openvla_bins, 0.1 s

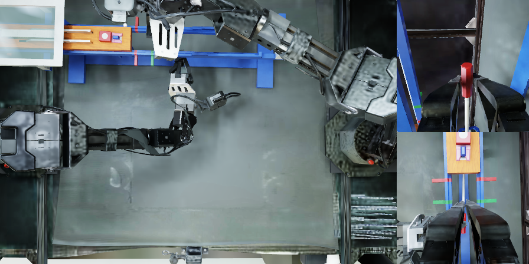R -101 -209 617, -50 0 87, 4 -100 2, 0. L -42 -199 749, 7 -98 19, 6 19 98, 13. Camera 839, 0 -2 -100

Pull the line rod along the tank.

128 128 128 128 128 128 0 126 128 129 128 128 128 0
